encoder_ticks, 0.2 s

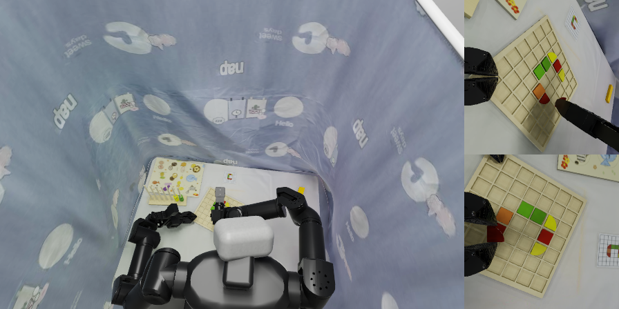R joints -78 -6 114 -97 -143 -12 -69, 371 97 54, 31 2 -95, 6 -100 0, 24. L joints 14 29 6 -94 -4 4 -65, 367 239 14, 34 -72 -61, -91 -42 -1, 0. Camera -95 15 1438, 52 3 -85, 8 -100 1
1158,1982,3350,948,422,1915,1267,24,2206,2383,2118,979,1999,2094,1314,0

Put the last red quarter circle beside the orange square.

1153,1978,3346,966,463,2016,1309,0,2207,2383,2116,982,1995,2101,1316,0
